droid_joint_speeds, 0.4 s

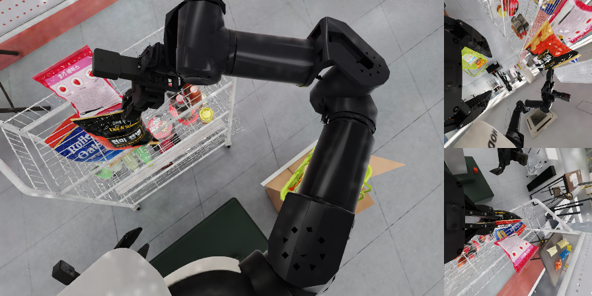R joints -71 -62 60 -117 -74 65 17, 470 -133 235, 28 55 -79, 85 -52 -5, 10. L joints 31 0 9 -123 14 53 -82, 209 13 114, 21 -98 4, -57 -9 82, 94. Camera 121 -172 936, 18 -14 -97, -62 -79 0

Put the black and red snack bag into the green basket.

[0.24, -0.65, -0.02, -0.43, 0.00, -0.42, 0.03, 1.00, 0.00, 0.00, 0.00, 0.00, 0.00, 0.00, 0.00, 0.00]
